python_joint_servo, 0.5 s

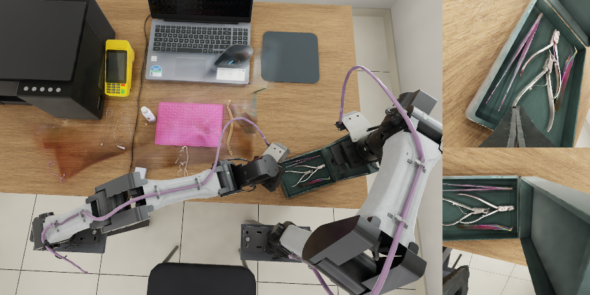R joints -34 91 76 -73 2 -56, 233 -475 163, 2 -6 -100, 37 -93 6, 89. L joints -71 149 112 -2 3 -43, 204 -325 28, 20 -76 -62, -57 -61 56, 0. Camera 89 -142 808, 23 1 -97, 4 -100 0
right.servo_j([-0.594, 1.581, 1.332, -1.275, 0.037, -0.969])
right.gripper.move(0.089)
left.servo_j([-1.247, 2.602, 1.956, -0.030, 0.054, -0.745])
left.gripper.move(0.000)

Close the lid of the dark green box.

right.servo_j([-0.359, 1.348, 1.101, -1.339, -0.007, -0.707])
right.gripper.move(0.090)
left.servo_j([-1.232, 2.124, 1.369, 0.054, 0.073, -0.730])
left.gripper.move(0.040)
